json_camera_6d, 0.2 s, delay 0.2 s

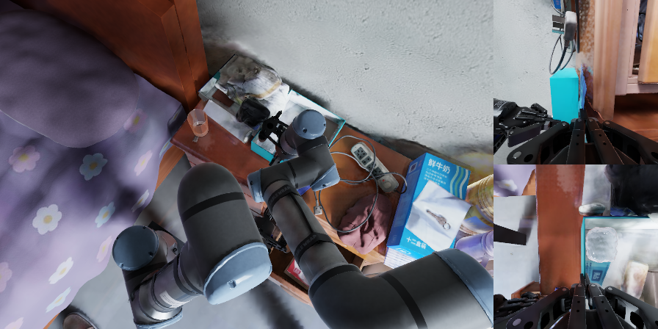R 100 -21 1082, -18 25 95, 57 -76 31, 4. L 115 96 1099, 47 -79 38, -4 42 91, 1. Camera 1072, 0 -37 -93
{"right": {"position": [0.100, -0.021, 1.082], "rotation": [-0.804, -0.594, 0.010, 0.568, -0.763, 0.308], "gripper": 0.004}, "left": {"position": [0.115, 0.096, 1.099], "rotation": [0.880, 0.443, -0.170, -0.036, 0.419, 0.907], "gripper": 0.001}}

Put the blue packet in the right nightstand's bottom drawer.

{"right": {"position": [0.101, -0.024, 1.078], "rotation": [-0.802, -0.597, 0.012, 0.568, -0.756, 0.327], "gripper": 0.000}, "left": {"position": [0.115, 0.095, 1.097], "rotation": [0.880, 0.443, -0.170, -0.035, 0.419, 0.907], "gripper": 0.000}}
